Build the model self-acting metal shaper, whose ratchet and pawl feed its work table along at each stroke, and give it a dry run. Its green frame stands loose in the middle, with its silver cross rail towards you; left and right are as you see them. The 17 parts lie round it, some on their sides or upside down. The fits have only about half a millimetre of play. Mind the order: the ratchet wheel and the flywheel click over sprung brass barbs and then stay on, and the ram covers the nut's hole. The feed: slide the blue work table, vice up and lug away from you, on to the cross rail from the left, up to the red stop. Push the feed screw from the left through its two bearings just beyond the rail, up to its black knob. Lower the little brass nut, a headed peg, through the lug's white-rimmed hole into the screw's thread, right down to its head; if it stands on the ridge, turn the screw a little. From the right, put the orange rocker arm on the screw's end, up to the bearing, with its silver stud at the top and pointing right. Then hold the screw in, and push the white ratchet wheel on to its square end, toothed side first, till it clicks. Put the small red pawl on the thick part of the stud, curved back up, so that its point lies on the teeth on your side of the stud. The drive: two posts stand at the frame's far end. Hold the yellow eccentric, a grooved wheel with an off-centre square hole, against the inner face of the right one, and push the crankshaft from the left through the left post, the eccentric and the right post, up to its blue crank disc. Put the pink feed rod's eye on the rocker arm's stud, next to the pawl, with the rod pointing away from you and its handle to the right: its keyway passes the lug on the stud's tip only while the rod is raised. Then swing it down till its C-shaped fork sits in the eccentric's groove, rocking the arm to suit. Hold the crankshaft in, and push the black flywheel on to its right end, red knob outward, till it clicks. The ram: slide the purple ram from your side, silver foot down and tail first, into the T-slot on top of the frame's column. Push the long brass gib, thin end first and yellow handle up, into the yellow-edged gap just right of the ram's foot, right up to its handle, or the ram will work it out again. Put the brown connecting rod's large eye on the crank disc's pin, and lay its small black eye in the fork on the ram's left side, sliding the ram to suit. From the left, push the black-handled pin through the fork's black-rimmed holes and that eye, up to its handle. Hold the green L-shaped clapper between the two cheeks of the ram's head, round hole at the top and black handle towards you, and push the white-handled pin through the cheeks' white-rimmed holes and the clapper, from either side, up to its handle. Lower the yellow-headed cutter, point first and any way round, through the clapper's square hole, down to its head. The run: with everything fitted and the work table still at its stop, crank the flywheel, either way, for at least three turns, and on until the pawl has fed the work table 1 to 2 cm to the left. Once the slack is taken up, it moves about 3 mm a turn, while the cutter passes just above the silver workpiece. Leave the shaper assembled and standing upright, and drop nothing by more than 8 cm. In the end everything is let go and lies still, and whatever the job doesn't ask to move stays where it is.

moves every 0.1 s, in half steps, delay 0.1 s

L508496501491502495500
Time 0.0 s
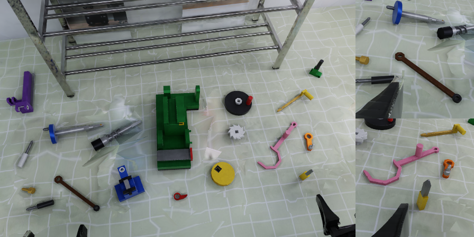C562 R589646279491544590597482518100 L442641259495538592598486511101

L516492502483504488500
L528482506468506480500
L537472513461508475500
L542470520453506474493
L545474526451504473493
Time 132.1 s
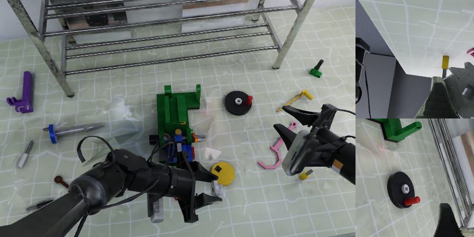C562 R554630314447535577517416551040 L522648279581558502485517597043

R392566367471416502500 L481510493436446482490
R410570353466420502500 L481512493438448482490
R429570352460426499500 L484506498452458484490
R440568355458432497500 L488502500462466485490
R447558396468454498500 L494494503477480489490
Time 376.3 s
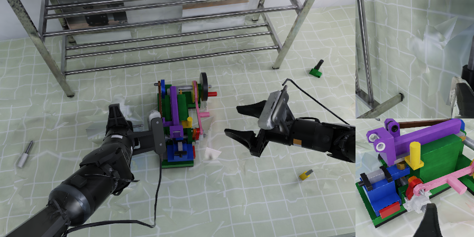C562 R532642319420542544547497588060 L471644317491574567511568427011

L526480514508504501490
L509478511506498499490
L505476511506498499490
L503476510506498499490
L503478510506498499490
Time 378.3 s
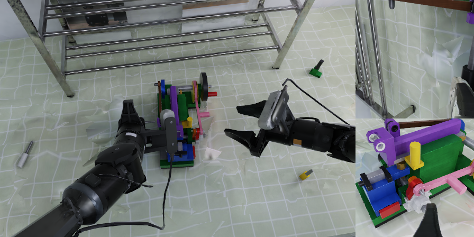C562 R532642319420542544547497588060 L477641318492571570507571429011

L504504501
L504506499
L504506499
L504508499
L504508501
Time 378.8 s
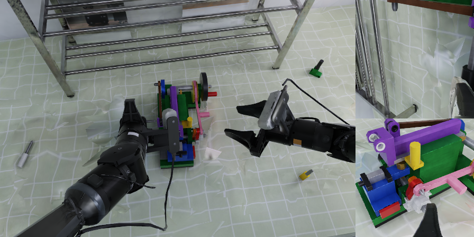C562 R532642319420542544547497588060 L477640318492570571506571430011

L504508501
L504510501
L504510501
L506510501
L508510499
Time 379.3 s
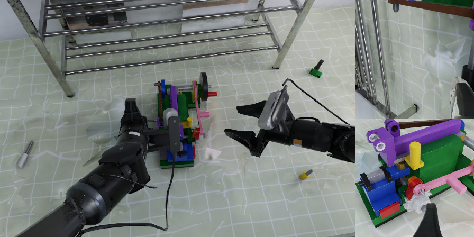C562 R532642319420542544547497588060 L478640319492570571506571430011

L508510499
L508510499
L506510501
L506510501
L506510499
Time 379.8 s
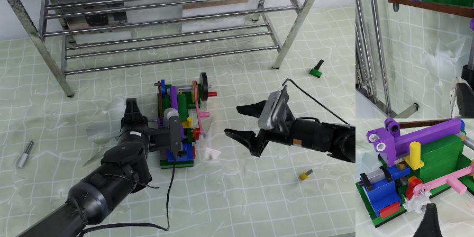C562 R532642319420542544547497588060 L478640319491570571505571430011

L506510499
L506510499
L506508499
L506504499
hold
hold
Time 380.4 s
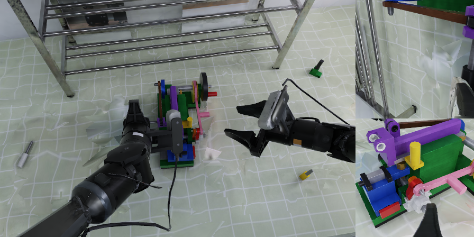C562 R532642319420542544547497588060 L479641318491571570505570429011

hold
L498498502500500498509
L497498504
L502498502
L504500501
L504500501
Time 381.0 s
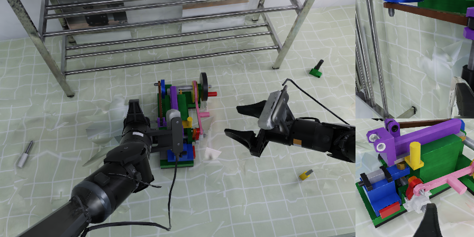C562 R532642319420542544547497588060 L479641319491571570505570429012

L506500499
L506498499
L506498499
L506498501
L506498501
L504498501
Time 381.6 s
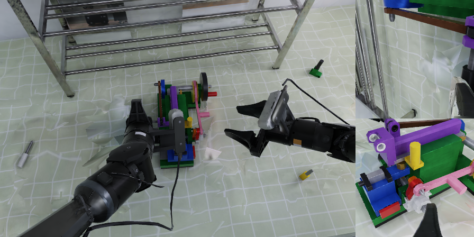C562 R532642319420542544547497588060 L481641319492571570505570429012

L504500501
L502500498
L504498497
L502498498
L502498498
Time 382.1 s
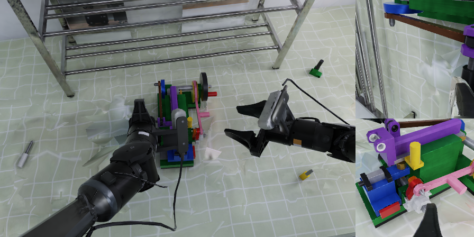C562 R532642319420542544547497588060 L482641319492571570506570429012

L504498501
L504498501
L504500501
L504500501
L504500499
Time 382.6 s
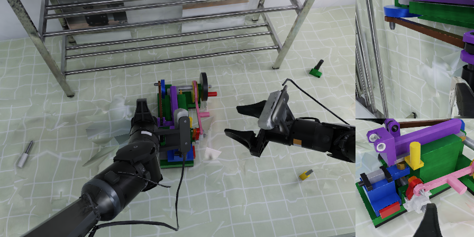C562 R532642319420542544547497588060 L483641319492571570505570429012

L503498496
L502498498
L502498498
L502498500
L502496500
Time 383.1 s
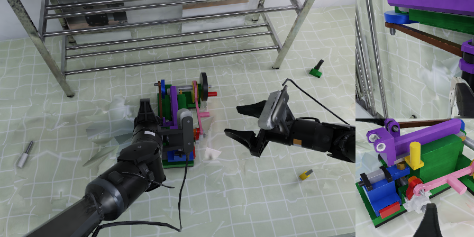C562 R532642319420542544547497588060 L485641319493571570505570429012

L504496501
L504498499
L502498498
L502498500
L504498501
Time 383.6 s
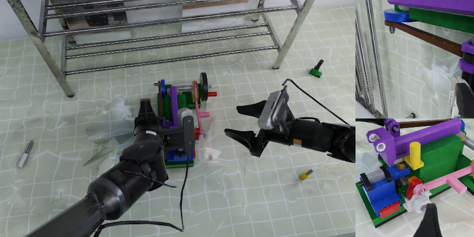C562 R532642319420542544547497588060 L485641319491571570506570429012

L504498501
L504498499
L502498500
L502498500
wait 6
L500500500500500500514
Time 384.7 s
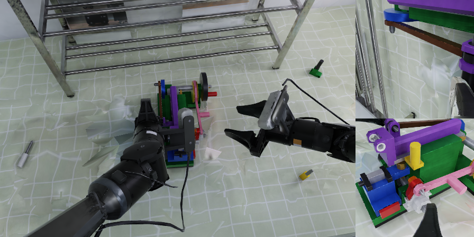C562 R532642319420542544547497588060 L485641319491571570506570429012

L496502499500498500508
L494502499
L488504500
L488504500
L486504500
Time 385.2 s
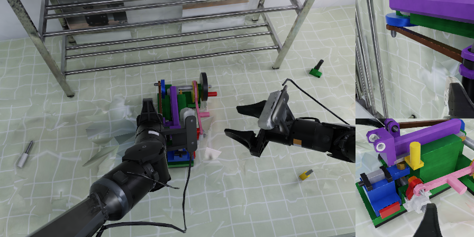C562 R532642319420542544547497588060 L486641319492571570506571429021

L486506500
L486506500
L488506500
L488506498
L490506499
L492506497
L492504497
L494504497
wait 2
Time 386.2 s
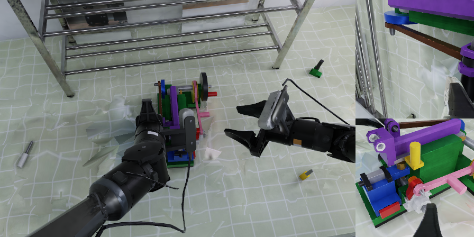C562 R532642319420542544547497588060 L485641319491571570506570429021

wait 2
R509490525504510499500 L503492494
R520480549508518497500 L504484488
R540460592513532494495 L503472476
R557440622517544490495 L505464464
R575428637517554490491 L503464458
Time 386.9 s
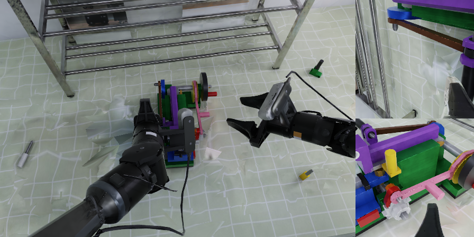C562 R535639327426542553555492583057 L484639318490570570506571430021

R585424636515558494493 L498470457496498499500
R598424630510562497489 L467494472488490498500
R605424625508564499492 L439516486482482498500
R616432616502568502489 L404538492472470494504
R625442609496570503492 L378550490467460490500
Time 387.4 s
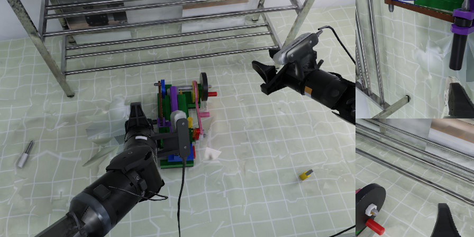C562 R552623354455537581582482554041 L479636313487574566511567426021

R638462601487574506493 L365556482464456483506
R647476592481578510500 L364560474462454479500
R650500574472582516500 L365562464463452471506
R650518558467584522500 L368560459464448463500
R635550534458582525500 L375550455474446454500
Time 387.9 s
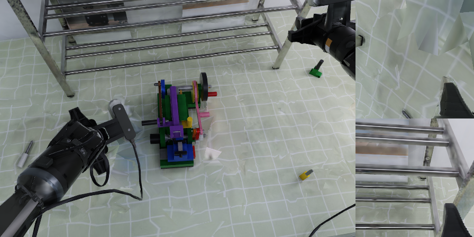C562 R579615374499544590599489506032 L448647309479589540546545423029

R621574516452578528500 L383542456480446449500
R598608495444572531500 L390528465495448445500
R577630480437566532500 L393518470503448444500
R556644475442554529500 L390504478517448446500
R540646475448544526500 L387494485527446449500
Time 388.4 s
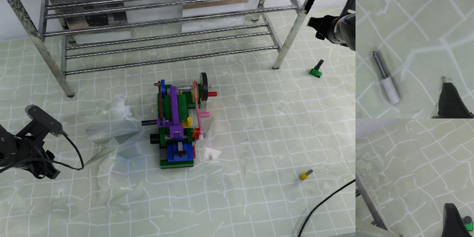C562 R600632376528574561590501457032 L421653300499596528585516449030

R528620488468526516500 L388500495535450460500
R522592499483514508500 L393510504538454469500
R516550504494506503500 L434532514527472481500
R509522505 L467546522515486492500
R507506505 L493536519506496499500
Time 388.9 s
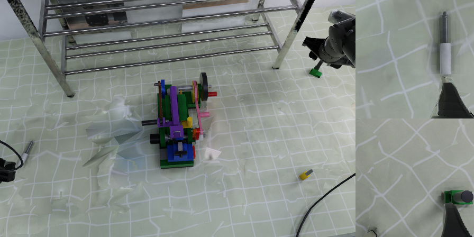C562 R604652374529587541583499445032 L400656298509588547598501481030

R505502505 L500518514
R505502505 L503504510
R505502505 L505500509
R506502503 L505500509
R504502503 L505500509
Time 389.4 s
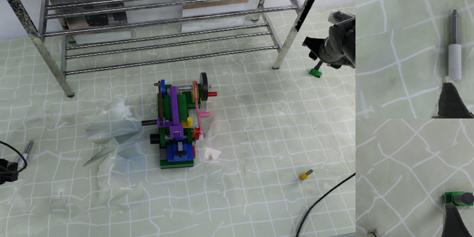C562 R604652374528587541583499444032 L399659299508587548598501483030

L503500506
L501502504
hold
hold
hold
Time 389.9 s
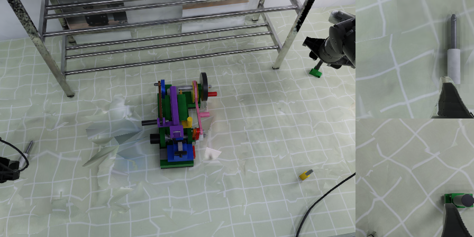C562 R604653374528587541583499444032 L399659300508587549598501482030

hold
R503514504500500500495 L501516506
R505528509500502500495 L503528510
R505534511 L502534512
R505532509 L503532510
R505518505 L501520506
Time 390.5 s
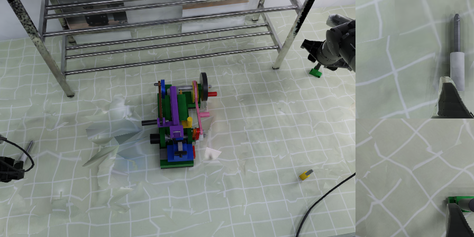C562 R605657375528587541582500443028 L400664301508587549598500482030

R505512505 L501514504
R507512505 L501514504
R507516505 L501516506
R505516505 L501518506
R505510505 L501512504
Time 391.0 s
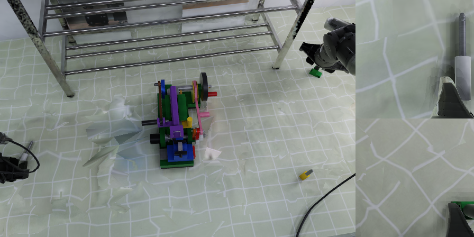C562 R605661376528587541582500443028 L400667303508587549598501482030

R503508504 L501510504
R503508504 L501508504
R504506503 L500506502
R504502501
hold
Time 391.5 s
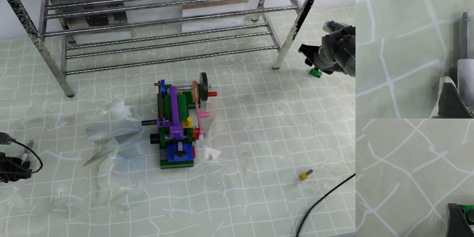C562 R606663377528587541582500443028 L400669303508587549598501482030

hold
hold
R502500500500500498473 L500500500502498500470
R502500500500500498473 L500500500502498500470
R502500500500500498488 L500500498500500500484
R500500500500498500491 L500500498500500500490
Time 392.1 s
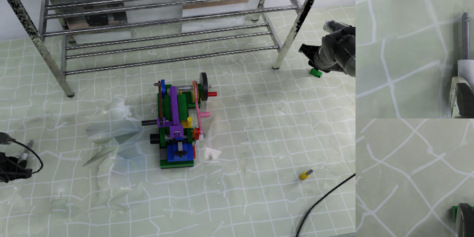C562 R606662377529587541582499443010 L400669304508586550599501483011

R498500500500498500491 L500500498500500500490
R498500498500500500491 L500500498500500500490
R498502498
hold
hold
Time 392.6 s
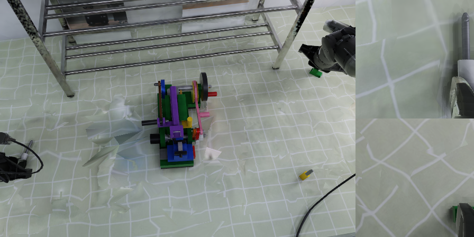C562 R606663377529586541582500443011 L400669304508586550599501483011

hold
R501480480 L502474502
R503462462 L503448504502502500490
R491432428502494500491 L528410516505516505490
R479404411506488501491 L552380531511530509490
R433400423512468502491 L583376541516546514490
R394410444516452504491 L603384542518554516490
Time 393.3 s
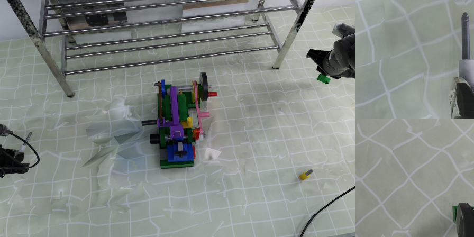C562 R605653364528587541584499445011 L405657306510585552596505474011

R355430467520438505491 L620402536516560518490
R338444477522432505491 L629412533516566520490
R335448482524432503491 L638424526516570518490
R337448483526432501491 L643434519516572518490
R338448477528434500491 L648448507512574516490
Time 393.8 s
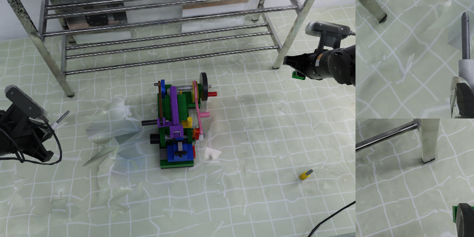C562 R578641357504581559599506485011 L431640313524581553575519437011

R338448471530436500491 L651458500510576515490
R339448463532438500491 L651480489506578515490
R342446459534438500491 L650496481502578512490
R345446450538440499491 L638514476499568510490
R348446442541442497491 L628530474495560509490
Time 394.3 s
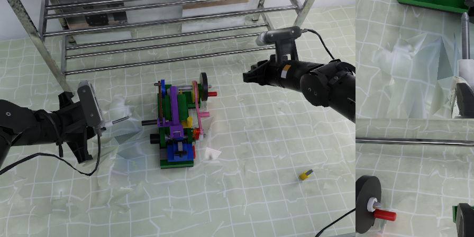C562 R545633350475568569595503531011 L463635312543582539531527409011

R354448430545446496491 L601528485495540505490
R359448425547446496491 L577522494497522504490
R364450414551450495491 L542508501500510502490
R371452405556452491491 L517498506
R383460394560458486491 L503494510
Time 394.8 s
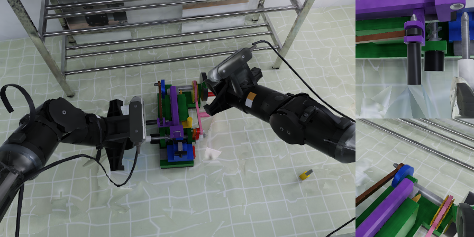C562 R516626334449549570575484565011 L481641307549584524507524403011

R396466386563464482491 L498494512
R419484378568468473491 L498494512
R436498373571474463491 L498494512
R465518380573482453491 L499496510
R486534391570488447491 L499498506
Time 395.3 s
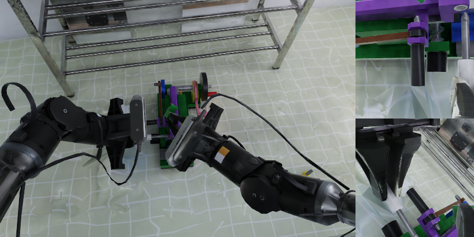C562 R496625308436529571547442567011 L481641308548584525507524403011

R511550413564494440491
R524562424563498436491
R529568461556500439491
R529570492550500444491
R519558525531502464491
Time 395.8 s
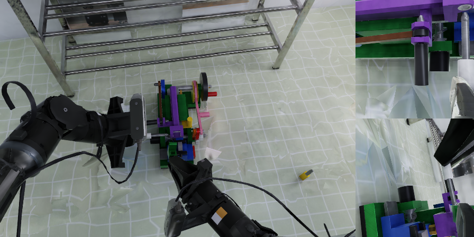C562 R499636292441522577510407535011 L481640309548584525508525403011

R511546542514500482491
R502524533507500493491
R500510518
R497502506
R497500504
